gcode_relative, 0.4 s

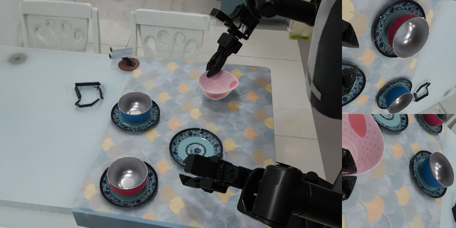R 376 -257 93, 47 54 -70, 46 -83 -32, 5. L 407 226 130, 64 -49 -59, -15 -83 53, 31. Camera 343 879 995, 11 -70 -70, -99 -15 0

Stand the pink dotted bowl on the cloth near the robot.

T1 G91 G1 X-29.8 Y44.0 Z0.1 A0.2 B0.1 C0.1 S0.0
T2 G91 G1 X0.0 Y0.0 Z0.0 A0.0 B0.0 C0.0 S32.1
